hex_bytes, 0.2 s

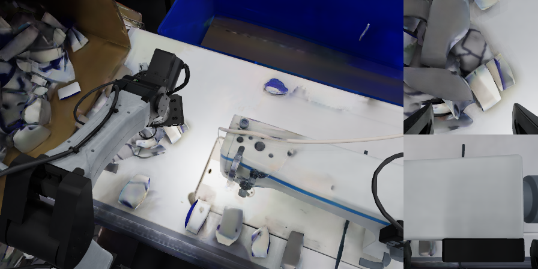R 362 503 104, 16 89 44, 94 0 -35, 98. L -100 708 389, -4 93 38, 99 0 10, 66. Camera 812, 0 90 43, 100 0 0

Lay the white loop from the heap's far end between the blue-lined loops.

80080080080080080000094F85D8818677E56EE56D
